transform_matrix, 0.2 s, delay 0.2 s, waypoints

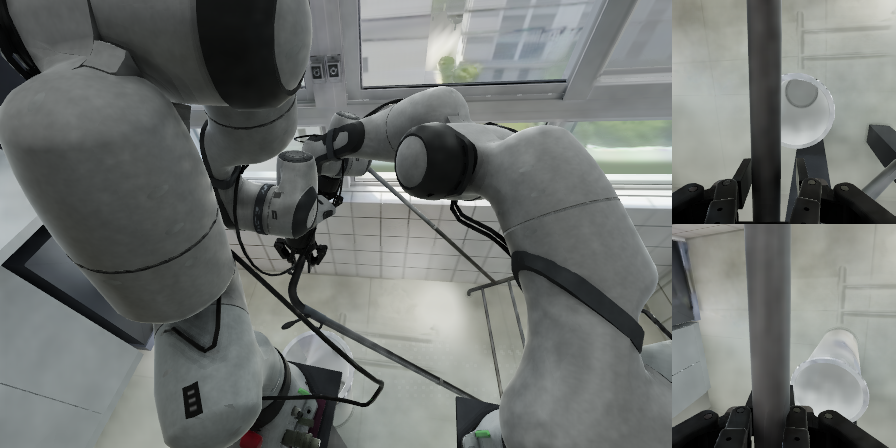R 566 293 1080, -17 34 -93, 2 -94 -35, 23. L 321 267 1118, -11 12 -99, 4 -99 -13, 41. Camera -107 0 1809, 64 22 -74, 22 -97 -10
right matrix: 0.986 0.023 -0.167 0.566 0.079 -0.938 0.339 0.293 -0.149 -0.347 -0.926 1.080; gripper: 0.023
left matrix: 0.994 0.039 -0.107 0.321 0.052 -0.991 0.122 0.267 -0.101 -0.127 -0.987 1.118; gripper: 0.041

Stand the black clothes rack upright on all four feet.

right matrix: 0.988 0.026 -0.156 0.570 0.077 -0.938 0.337 0.288 -0.137 -0.345 -0.929 1.082; gripper: 0.000
left matrix: 0.994 0.032 -0.102 0.322 0.046 -0.990 0.131 0.267 -0.096 -0.135 -0.986 1.116; gripper: 0.062
